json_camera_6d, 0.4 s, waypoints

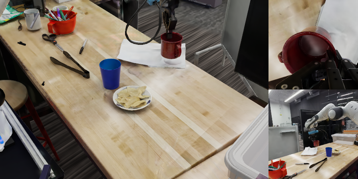R 142 -222 1242, 3 88 47, -17 -46 87, 8. Camera 690, 0 -80 -60
{"arm": {"position": [0.142, -0.222, 1.242], "rotation": [-0.985, 0.105, -0.135, -0.168, -0.457, 0.873], "gripper": 0.008}}

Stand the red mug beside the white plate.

{"arm": {"position": [0.136, -0.133, 1.084], "rotation": [-0.917, -0.240, 0.319, 0.395, -0.430, 0.812], "gripper": 0.000}}
